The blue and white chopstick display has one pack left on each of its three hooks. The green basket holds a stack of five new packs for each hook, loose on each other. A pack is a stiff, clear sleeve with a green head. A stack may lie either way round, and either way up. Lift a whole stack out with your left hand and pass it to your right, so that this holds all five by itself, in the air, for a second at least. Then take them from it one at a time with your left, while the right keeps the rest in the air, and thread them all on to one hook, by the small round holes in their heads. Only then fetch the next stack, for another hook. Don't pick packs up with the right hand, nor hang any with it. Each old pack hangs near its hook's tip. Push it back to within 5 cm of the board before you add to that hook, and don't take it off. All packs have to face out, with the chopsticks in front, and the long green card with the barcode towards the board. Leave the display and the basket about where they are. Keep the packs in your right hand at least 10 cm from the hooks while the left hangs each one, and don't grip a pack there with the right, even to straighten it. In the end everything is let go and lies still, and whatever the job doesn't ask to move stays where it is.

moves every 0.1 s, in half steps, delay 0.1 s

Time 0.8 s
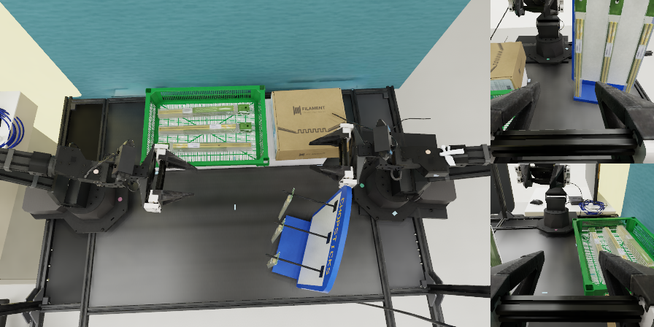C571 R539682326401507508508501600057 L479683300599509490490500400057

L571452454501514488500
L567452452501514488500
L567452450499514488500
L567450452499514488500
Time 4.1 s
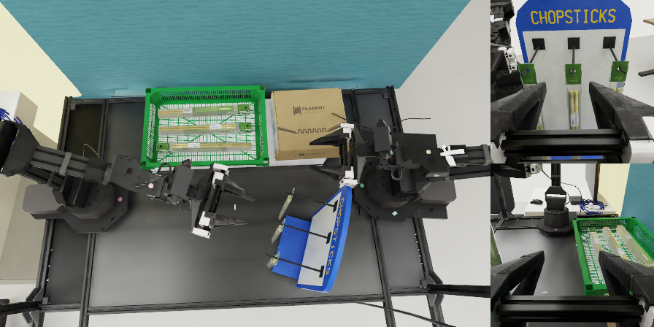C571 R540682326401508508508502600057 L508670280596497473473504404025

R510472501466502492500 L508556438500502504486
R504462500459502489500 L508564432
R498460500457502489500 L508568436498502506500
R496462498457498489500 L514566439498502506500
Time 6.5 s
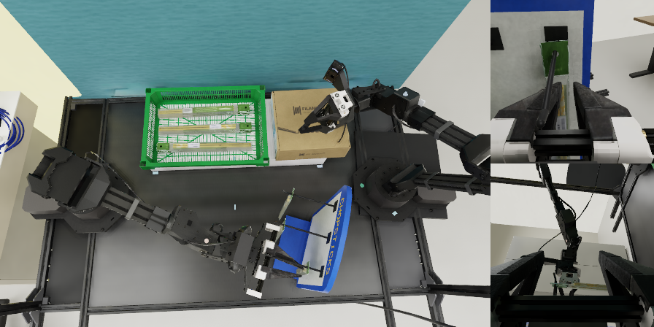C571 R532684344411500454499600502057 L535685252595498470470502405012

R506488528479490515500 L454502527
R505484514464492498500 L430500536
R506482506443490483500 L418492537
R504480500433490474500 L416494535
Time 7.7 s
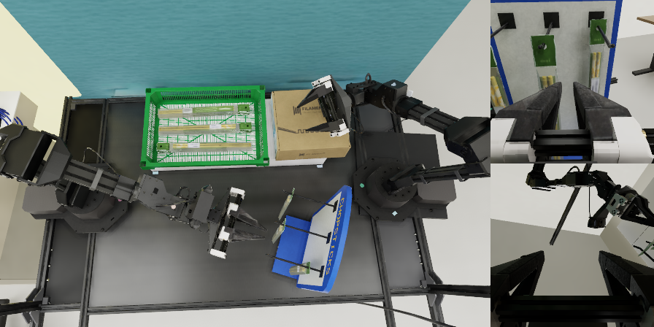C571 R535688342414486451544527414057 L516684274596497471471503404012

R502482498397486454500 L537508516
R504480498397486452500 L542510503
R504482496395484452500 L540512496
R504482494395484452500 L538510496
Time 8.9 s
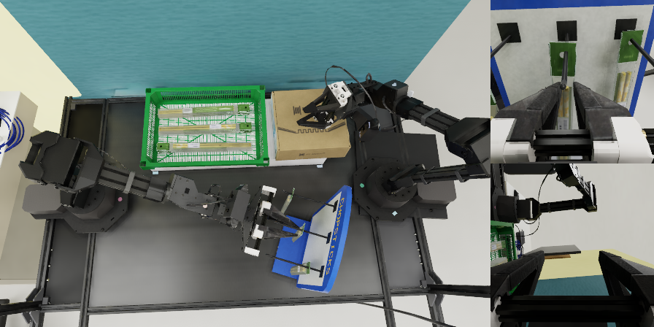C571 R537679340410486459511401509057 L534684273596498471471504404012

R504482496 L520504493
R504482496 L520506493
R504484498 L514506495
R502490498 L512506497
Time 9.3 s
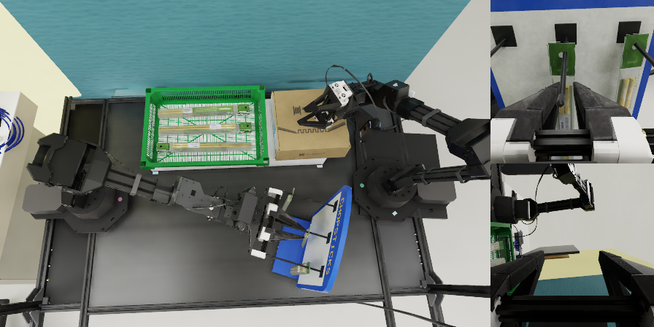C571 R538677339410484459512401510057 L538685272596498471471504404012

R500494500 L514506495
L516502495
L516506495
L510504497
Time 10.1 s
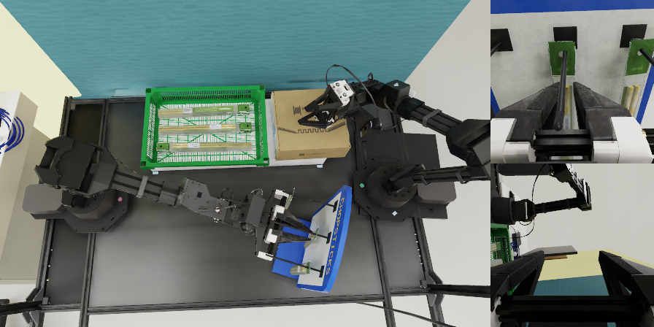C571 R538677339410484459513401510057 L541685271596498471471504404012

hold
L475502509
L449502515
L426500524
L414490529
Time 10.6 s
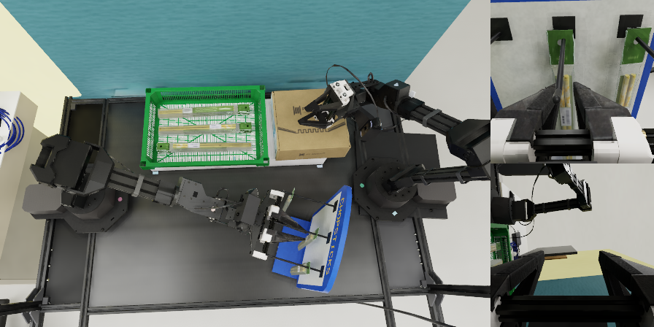C571 R538677339410484459513401510057 L535686271595499470470503405012

L414494531
L425498552
L436500568
L456502561
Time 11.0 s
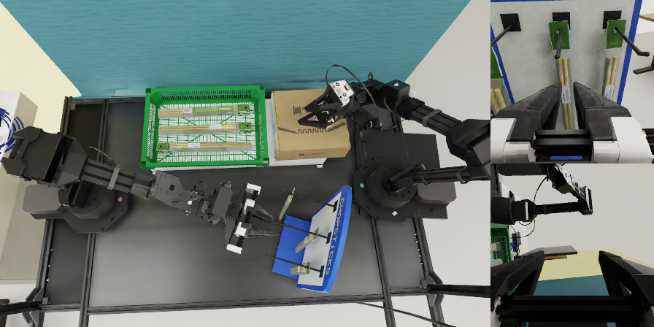C571 R538676339410484459513401510057 L522685277595498469469503405012

L480504569
L495508576
L501508578
L516508565
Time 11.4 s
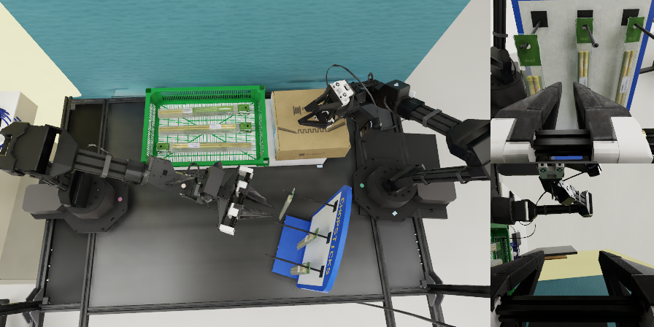C571 R538676339410484459513401510057 L520685288595498470470502405012

L528506540
L537504512
L540506502
L540508500
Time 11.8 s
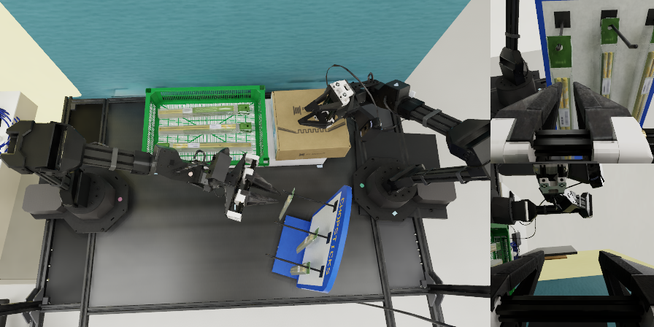C571 R538676339410484459513401510057 L526684292595498470470504405012

L538508494
L537508492
L537504490
L537504488
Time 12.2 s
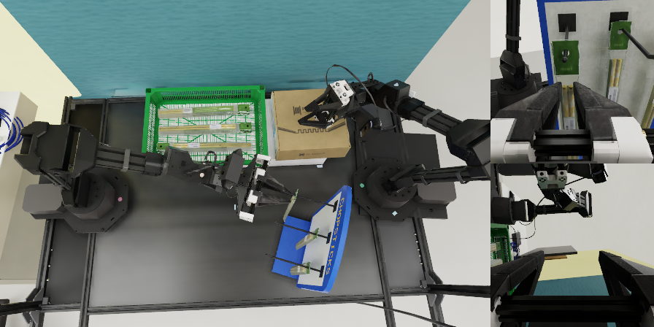C571 R538676339410484459513401510057 L532685291596498471471504404012

L537504488
L537506488
L535504490
L535504490
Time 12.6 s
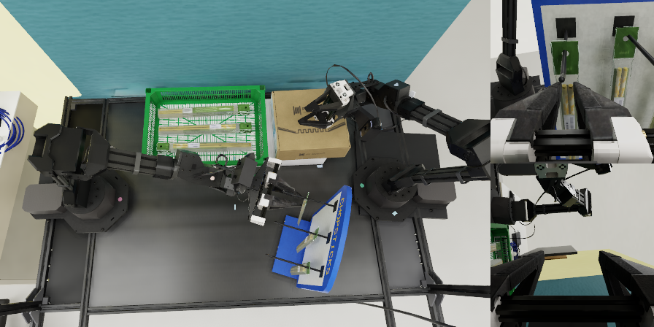C571 R538676339410484459513401510057 L538685290596498471471504404012

L537502490
L535504490
L533504490
L520500493
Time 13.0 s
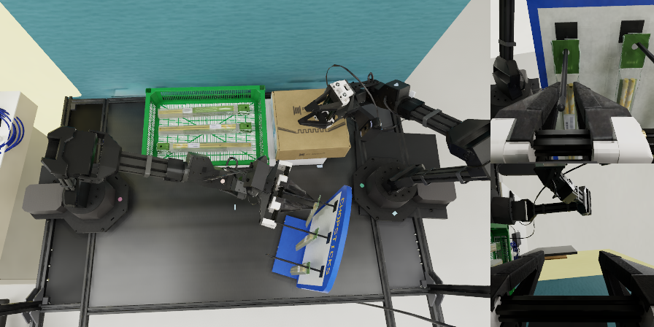C571 R538676339410484459513401510057 L545685288596498471471503404012

L508502496
L482502505
L461500510
L437498522
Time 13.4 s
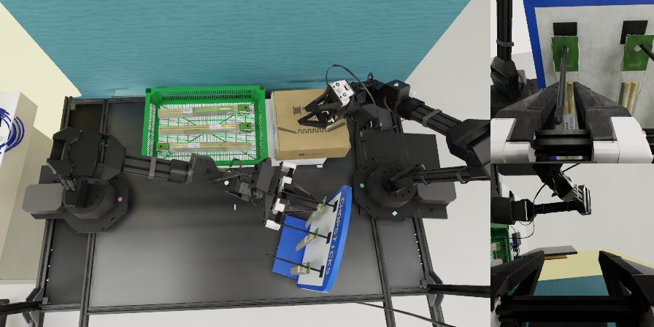C571 R538676339410484459513401510057 L544687287596499470470503405012

L424488525
L428488530
L452492525
L458498524
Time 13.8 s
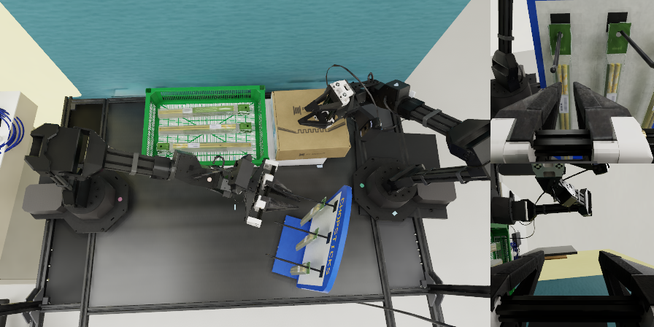C571 R538676339410484459513401510057 L533685290595498470470502405012

L461500520
L461498520
L467498520
L471500518
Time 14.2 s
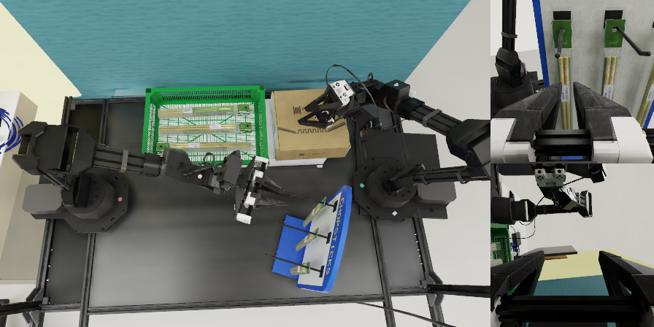C571 R538676339410484459513401510057 L528685291595498470470502405012

L473502516
L475504515
L475502513
L475504515
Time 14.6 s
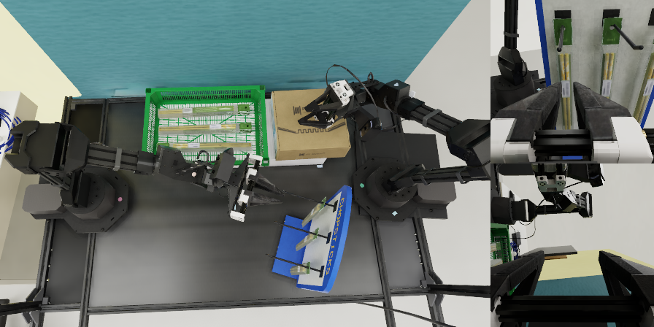C571 R538676339410484459513401510057 L525685292595498470470502405012

L481502515
L487502513
L491506511
L492506508
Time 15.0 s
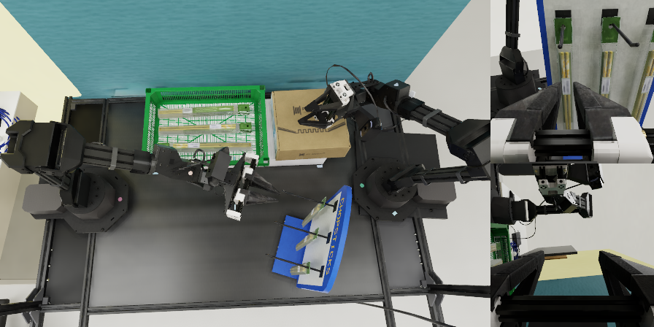C571 R538676339410484459513401510057 L523685293595498470470503405012

L493502510
L493504510
L495504510
L496502506
hold
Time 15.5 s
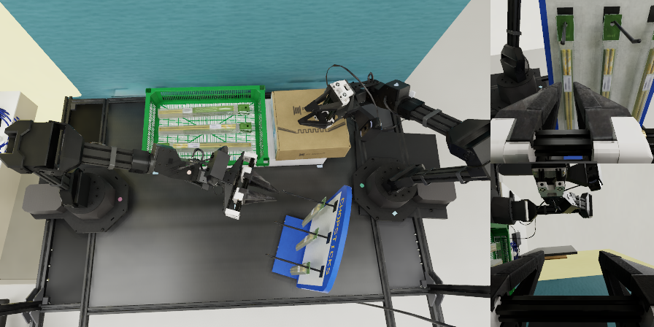C571 R538676339410484459513401510057 L523685294596498471471503404012

hold
hold
hold
L498502504500498502531
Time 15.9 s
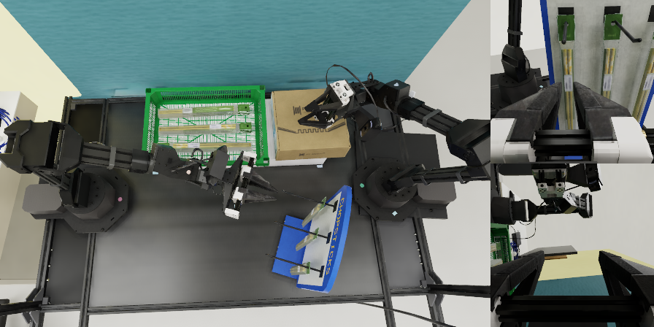C571 R538676339410484459513401510057 L522685294596498471471503404012

L494502508502498502531
L495518520505488514520
L498534532510480527500
L501542542510474533500
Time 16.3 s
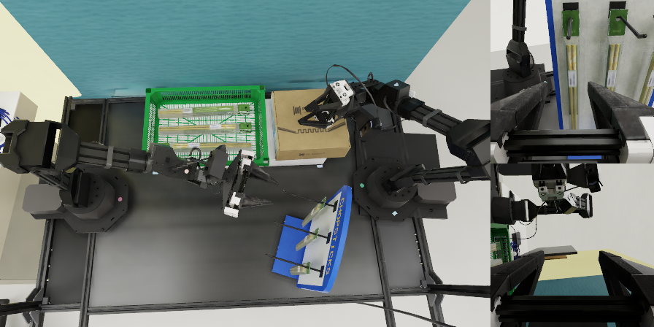C571 R538676339410484459513401510057 L522688297597506477477504403042

L504546540512474537500
L501542542510476539500
L501534542508478539500
L497530546508480537500
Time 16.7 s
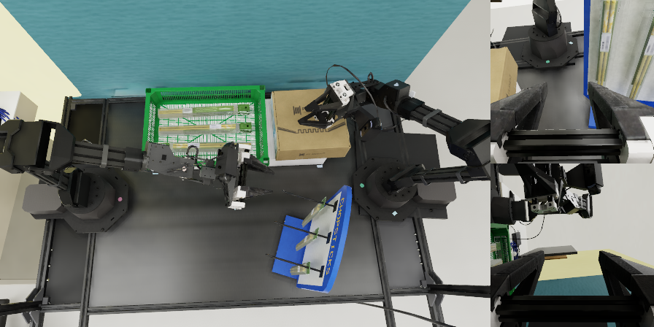C571 R538676339410484459513401510057 L521698306595530493491506401042

L495528550508480537500
L492524558506482538500
L490524564501482542500
L488526569495482544500
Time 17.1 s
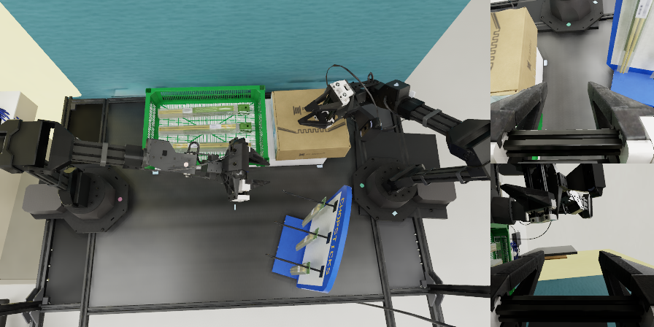C571 R538676339410484459513401510057 L519704316586551506500512401042

L488530573495484546500
L489532575497488544500
L489528577497490542500
L494520558496494530500
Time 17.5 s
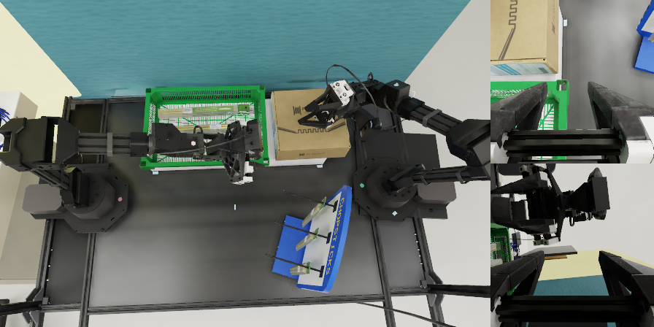C571 R538676339410484459513401510057 L515709329568572511505511401042

L494518558496496528500
L494518566496496532500
L494520564496496530500
L490518570496496530500
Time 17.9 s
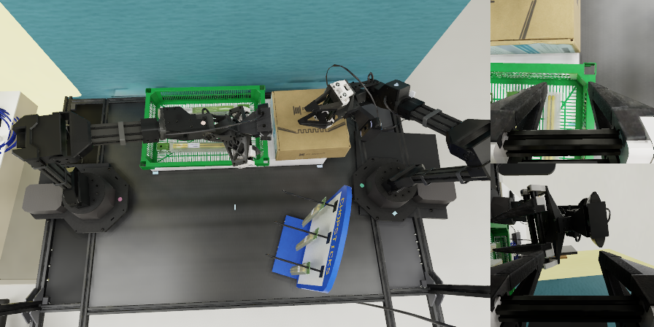C571 R538676339410484459513401510057 L513712340554584511506509401042

L488518573496498530500
L488518571496500530500
L483518575494498530500
L481518575494498532500
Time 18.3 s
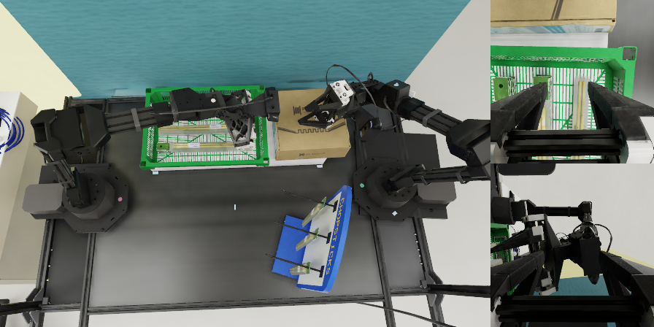C571 R538676339410484459513401510057 L509716352538592509505508400042

L480516573494498530500
L474518573494500530500
L472518566492500528500
L474518561494498526500
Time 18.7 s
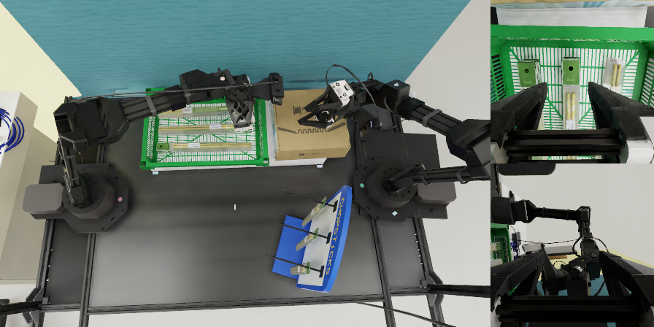C571 R538676339410484459513401510057 L504719364521598504504504400042

L481514545495498520500
L486512533497500516500
L488510525497500514500
L491512521497500512500
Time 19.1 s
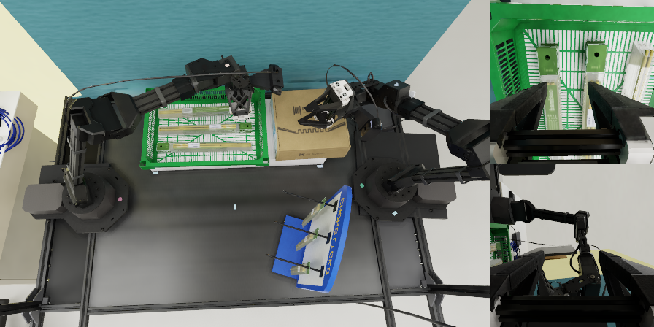C571 R538676339410484459513401510057 L500722370510600501504501400042

L491508519500500508500
L491506517500500508500
L493504516500500508500
L495506514500500508500
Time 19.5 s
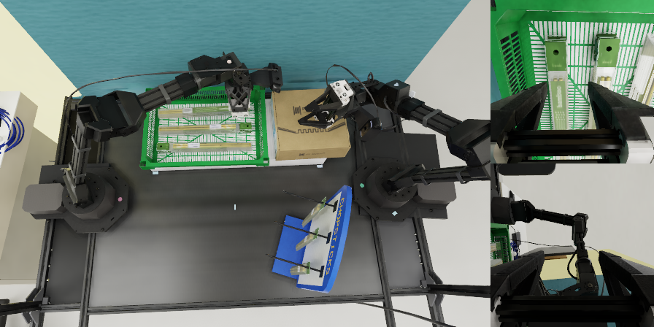C571 R538676339410484459513401510057 L498724373505600500505499400042

L495506514500500506500
L495504512
L497502510
L500498506
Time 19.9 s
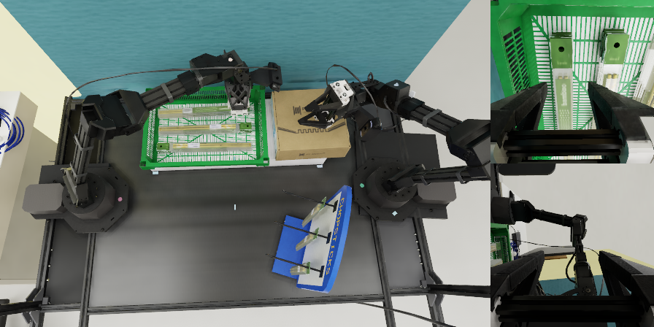C571 R538676339410484459513401510057 L497725375502600499505499400042

L502498504
L504498502
L502496504
L502496502
L502496502
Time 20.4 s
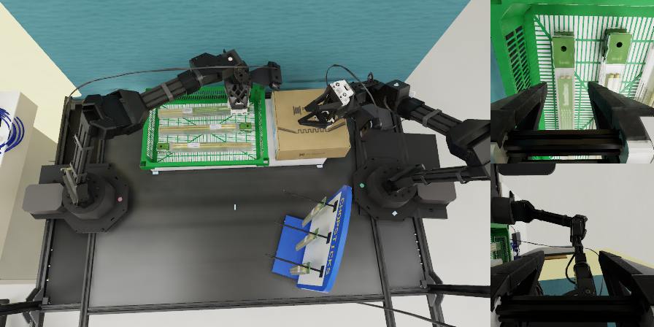C571 R538676339410484459513401510057 L497725375502600499505499400042

hold
hold
hold
hold
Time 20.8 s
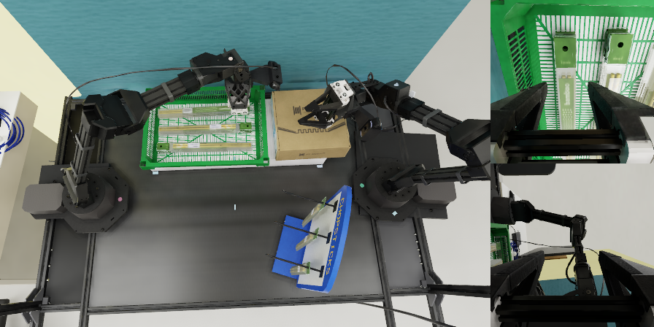C571 R538676339410484459513401510057 L497725375502600500505499400042

L498504498
L494510500
L490512501
L486512499
L484512501
L484504503
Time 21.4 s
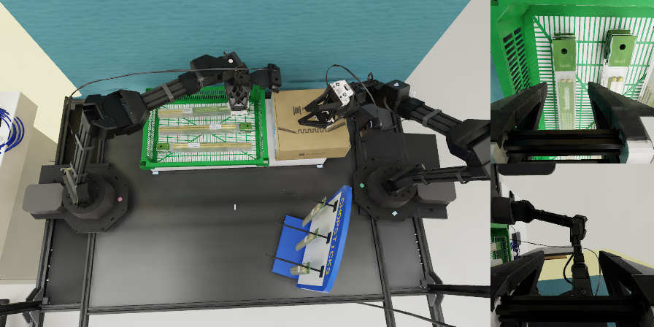C571 R538676339410484459513401510057 L496728375501600499504499400042

L484502501
L484498503
L486498499
L486500503
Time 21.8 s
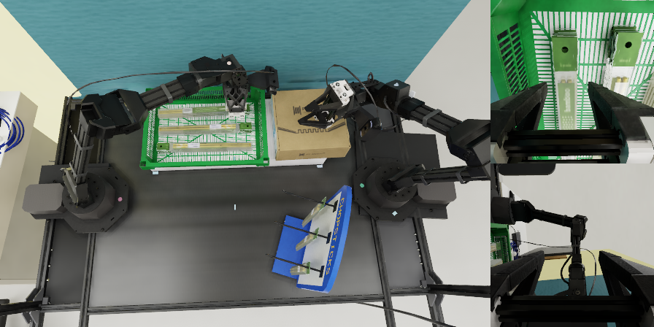C571 R538676339410484459513401510057 L494730375501600499504499400042

L486500501
L488500501
L488502501
L488504499
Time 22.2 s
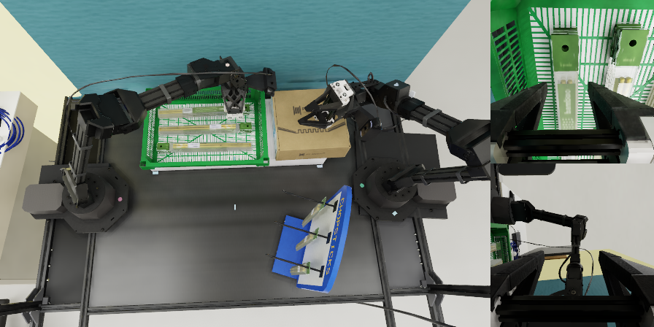C571 R538676339410484459513401510057 L493733375501600499504499400042

L488502501
L488500501
L488504501
L490500499
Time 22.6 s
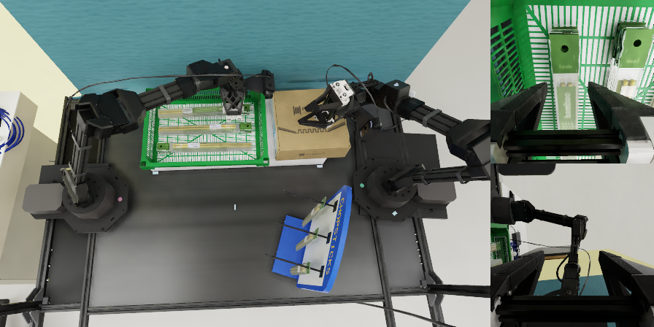C571 R538676339410484459513401510057 L492735375501600499504499400042

L488502497
L488502499
L488502501
L488502501
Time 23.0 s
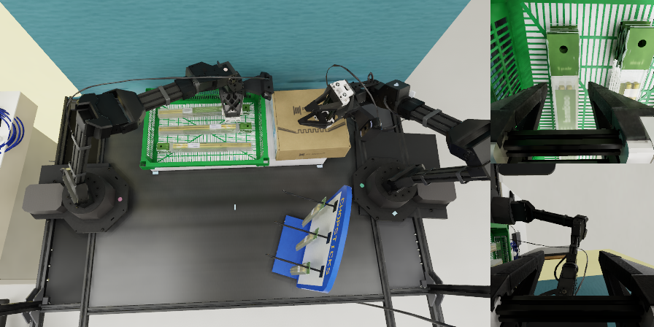C571 R538676339410484459513401510057 L492737375501600499504499400042

L488504501
L488502501
L488502501
L488502499
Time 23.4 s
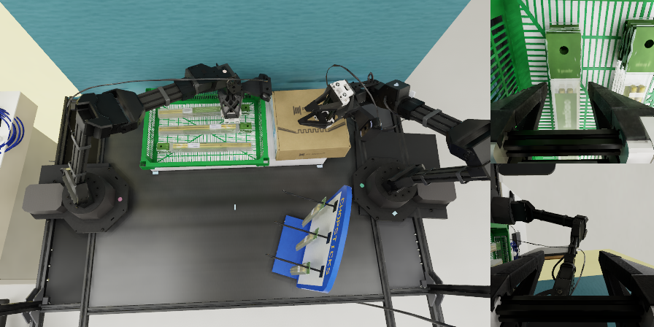C571 R538676339410484459513401510057 L491740375501600499504499400042

L488500499
L490500499
L490502499
L490506499
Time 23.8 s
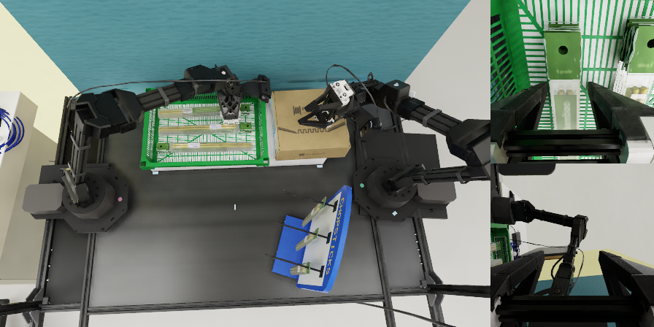C571 R538676339410484459513401510057 L490740375502600500504499400042

L500500500
L500500500
hold
hold
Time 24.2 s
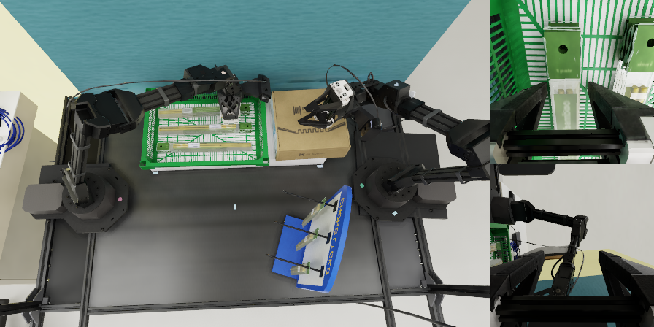C571 R538676339410484459513401510057 L490740375502600499504499400042

hold
L500500502500500500492
L500500502500500498492
L500500502500500500461
L498498500500500500465
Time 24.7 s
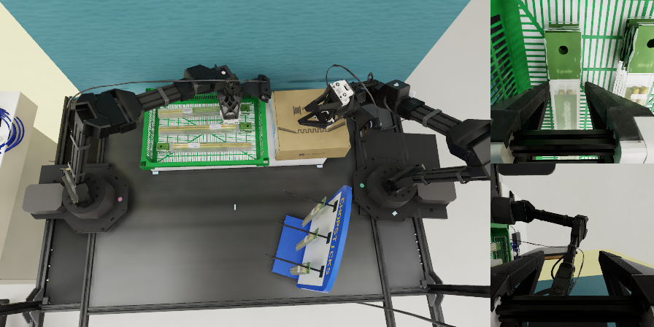C571 R538676339410484459513401510057 L491740375503600500504500400022

L498500500500500500479
L498498500500500498480
L498500498500500500480
L498500498500500500480
L498484498
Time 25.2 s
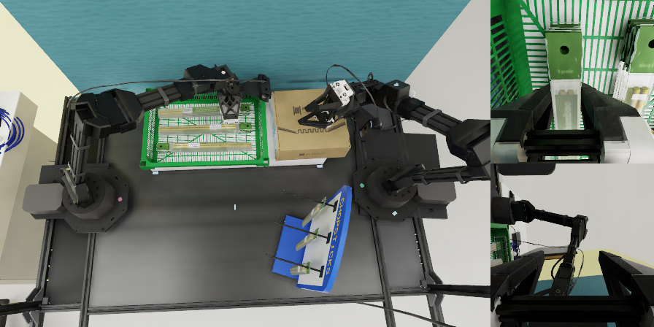C571 R538676339410484459513401510057 L491740376503600500504500400021

L498468498
L498440498
L502414498
L506416500
L508414498504498494490
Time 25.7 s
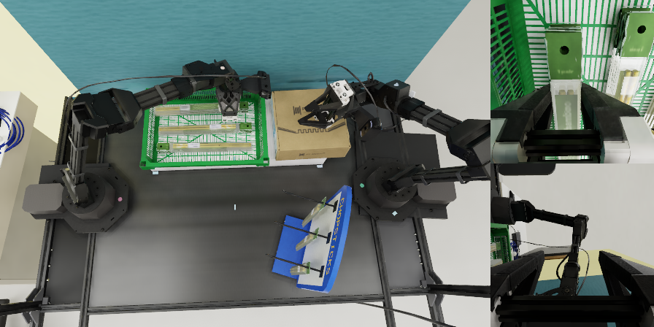C571 R538676339410484459513401510057 L489732375501600498505498400021

L508408494502496496490
L506406494502494496490
L506402494502486496490
L507400490504480496490
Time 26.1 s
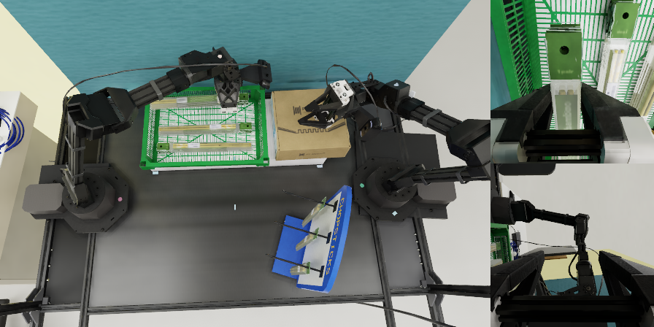C571 R538676339410484459513401510057 L489720375501600498509498400021

L507406490502480494490
L505406488502472496490
L503400486502462496490
L501406480502456496490
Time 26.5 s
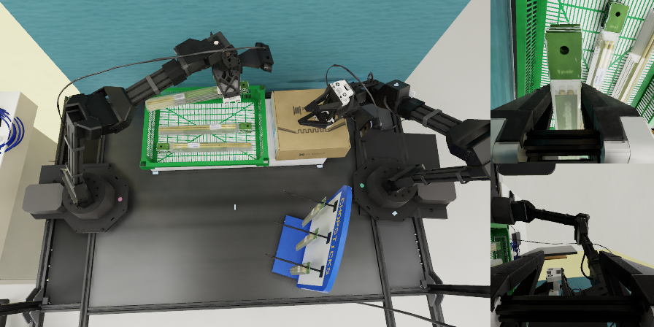C571 R538676339410484459513401510057 L490706375501600499527499404021

L500418474502456498490
L498428468502458498490
L496436464502458498490
L492442461504456496490
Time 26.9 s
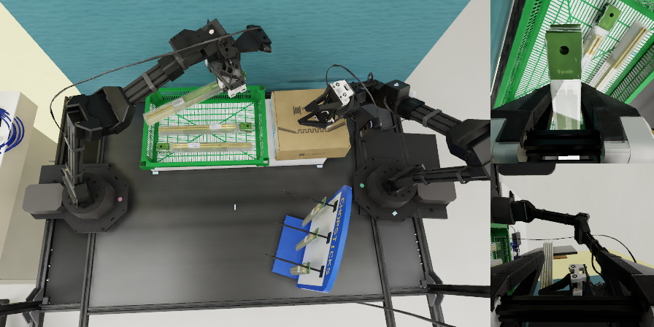C571 R538676339410484459513401510057 L489696371500600499553499415021

L491446457504456496490
L487454453504456496490
L483468449500456498490
L481476447500456500490
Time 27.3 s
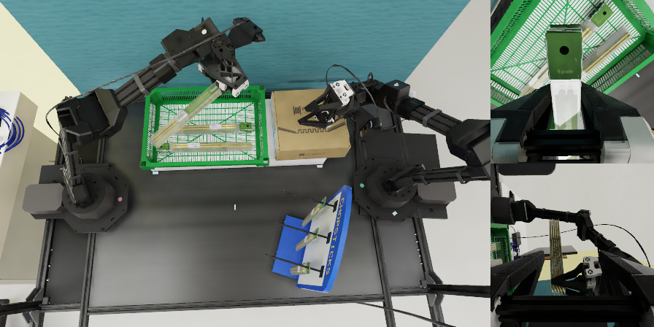C571 R538676339410484459513401510057 L488689365502600501575499434021

L479482447500456500490
L477486449502458500490
L475490450502456500490
L472494458500456500490
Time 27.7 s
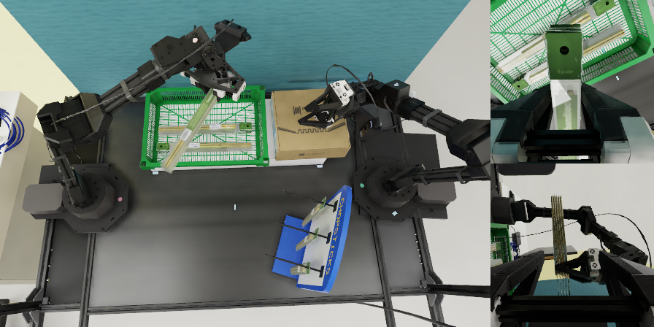C571 R538676339410484459513401510057 L485687358501600501591499458021

L470496466500456500490
L467498482500456500490
L466500492502456500490
L466498496502456500490
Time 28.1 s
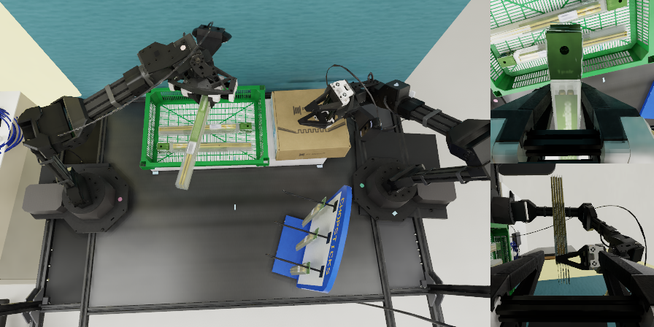C571 R538676339410484459513401510057 L480687355501600502599499484021

L464500498500454500490
L460500500500452502490
L460502500500452502490
R480500503500496500500 L462502496500454502490
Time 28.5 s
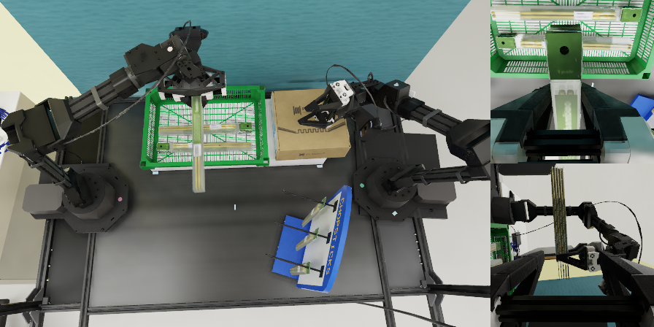C571 R538676339410484459513401510057 L474686355501600502599499512021

R460500504500492500500 L462504494500454502490
R434498504502486502500 L468504492500460502490
R420498503502484502500 L473506490500464502490
R414496505502482502500 L476508493500468502490
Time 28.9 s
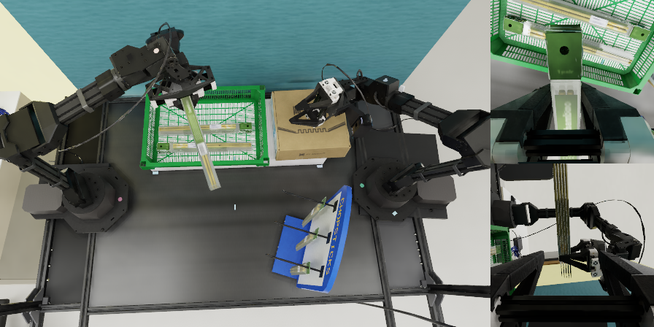C571 R529677340413484454512401512057 L469686354501600502593498536021

R444496503502488502500 L484506495500478502490
R444494503502488502500 L484506493500480502490
R434492502502486502500 L483506491500474504490
R418494501502482502500 L481506489500470504490
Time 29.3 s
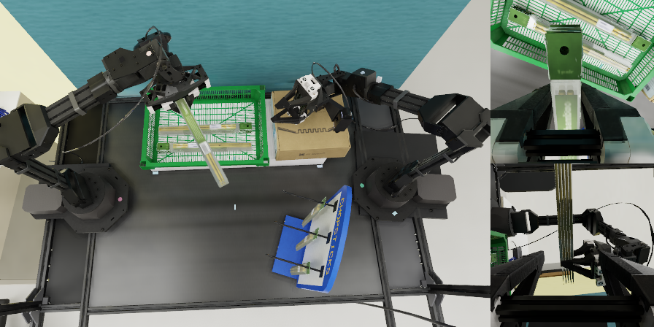C571 R518678342417484447511401512057 L466686353501600503587498549021

R438492496502484502500 L486508493500480504490
R438492496502484502500 L487508491500480502490
R432490498502480502500 L485508487500476502490
R420492493502476502500 L483508485500470504490
